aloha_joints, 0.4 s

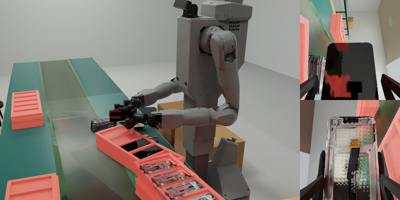R joints 9 -22 21 102 -105 -31 5, 499 -14 209, 58 81 0, -1 0 -100, 76. L joints -12 4 -11 -102 89 31 0, 534 13 210, 74 -67 -3, 0 -4 100, 89. Camera 951 1707 943, -31 -89 -34, -94 33 0
[-0.203, 0.070, -0.190, -1.785, 1.561, 0.547, -0.003, 0.98, 0.150, -0.386, 0.358, 1.786, -1.834, -0.536, 0.080, 0.85]

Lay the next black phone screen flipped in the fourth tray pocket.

[-0.192, 0.079, -0.214, -1.779, 1.566, 0.521, -0.008, 0.97, 0.150, -0.386, 0.358, 1.786, -1.834, -0.536, 0.080, 0.72]
